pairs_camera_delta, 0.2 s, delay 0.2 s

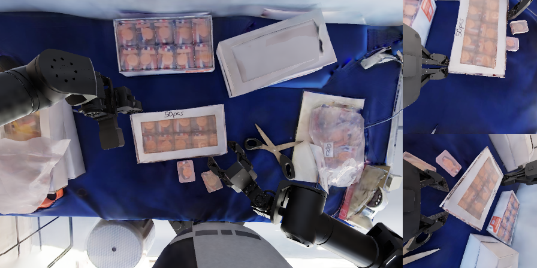R 57 52 771, -43 -53 73, 75 -66 -4, 64. L -209 -79 744, 14 7 99, -97 20 13, 0. Camera 783, 0 8 -100

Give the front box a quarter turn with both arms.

R: position x=-16 y=-46 z=-18 rotation rx=-5.7 ry=+8.1 rz=-13.0 grip=-2 | L: position x=-34 y=+44 z=+0 rotation rx=-0.9 ry=+1.9 rz=-14.1 grip=+1
